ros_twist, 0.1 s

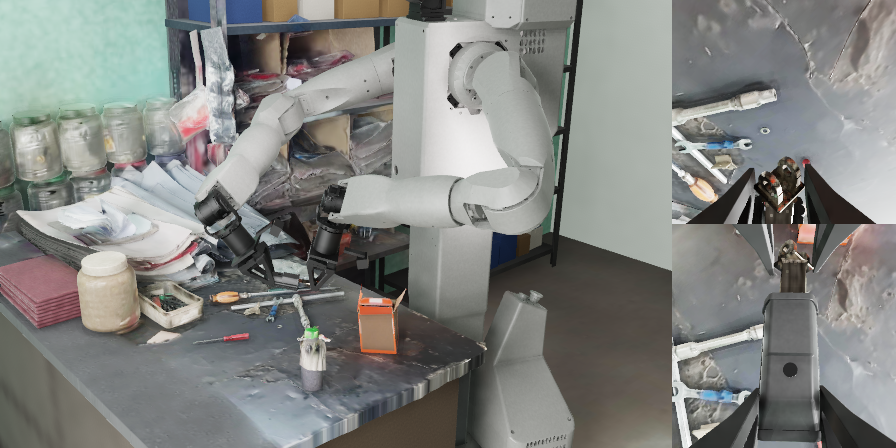R 536 133 140, -56 22 -80, 39 92 -2, 34. L 441 177 130, 24 -13 -96, 39 92 -3, 30. Camera 963 1763 885, -32 -88 -34, -94 34 0

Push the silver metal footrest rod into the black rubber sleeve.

right_twist: {linear: {x: -0.003, y: -0.003, z: 0.001}, angular: {x: 0.00, y: 0.00, z: 0.00}}
right_gripper: {position: 0.000}
left_twist: {linear: {x: 0.051, y: -0.019, z: 0.009}, angular: {x: 0.00, y: 0.00, z: 0.00}}
left_gripper: {position: 0.000}
